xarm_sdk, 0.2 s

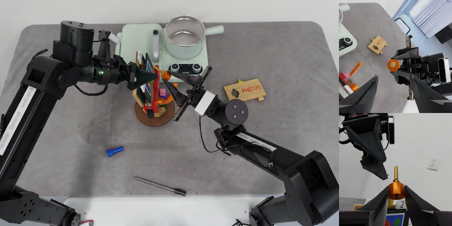R 344 -14 324, 45 83 34, 77 -55 33, 22. L 334 37 353, 23 -85 -47, -62 -50 60, 43. Camera -12 -12 873, 42 -1 -91, -1 -100 0
right.set_servo_cartesian([344.1, -14.2, 323.7, 44.6, -61.6, -166.6])
right.set_gripper_position(203)
left.set_servo_cartesian([333.6, 37.4, 353.0, 128.4, -40.3, -11.9])
left.set_gripper_position(404)

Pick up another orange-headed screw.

right.set_servo_cartesian([344.3, -14.3, 323.8, 44.5, -61.7, -166.7])
right.set_gripper_position(0)
left.set_servo_cartesian([336.9, 23.6, 346.3, 128.3, -40.5, -11.9])
left.set_gripper_position(410)
